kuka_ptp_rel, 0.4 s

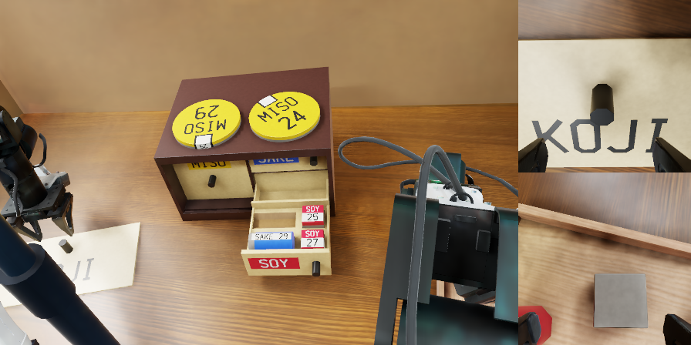R joints -8 88 46 -32 35 68, 274 -386 72, 13 -60 -79, -98 -17 -3, 66. L joints 25 114 86 -70 -2 11, 306 398 68, -14 -4 -99, 27 -96 0, 59. Camera -116 -201 700, 66 24 -71, 18 -97 -16

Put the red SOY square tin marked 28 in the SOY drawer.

R: PTP_REL {A1 -1.10, A2 2.82, A3 -1.20, A4 4.01, A5 -0.35, A6 -0.71}
R: GRIP(66.0)
L: GRIP(60.3)
